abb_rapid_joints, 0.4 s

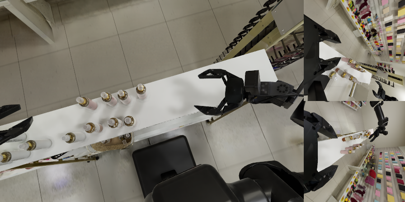R joints 54 -75 -78 -146 -87 42 28, 338 -148 205, 39 78 -50, 89 -45 0, 103. L joints 68 82 89 -98 53 31 -73, 431 435 203, 43 -66 -61, -84 -55 0, 60. Camera 242 31 794, 17 -5 -98, -29 -96 0
T_ROB_R: MoveAbsJ [54.2,-75.2,-78.4,-146.2,-87.3,42.4,27.5], vmax, fine, tool0;
T_ROB_R: g_MoveTo 103.0;
T_ROB_L: MoveAbsJ [67.7,81.8,88.8,-97.6,52.7,31.4,-72.8], vmax, fine, tool0;
T_ROB_L: g_MoveTo 60.2;

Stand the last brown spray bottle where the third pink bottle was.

T_ROB_R: MoveAbsJ [54.2,-74.8,-78.5,-145.8,-86.9,42.5,28.2], vmax, fine, tool0;
T_ROB_R: g_MoveTo 102.7;
T_ROB_L: g_MoveTo 61.3;
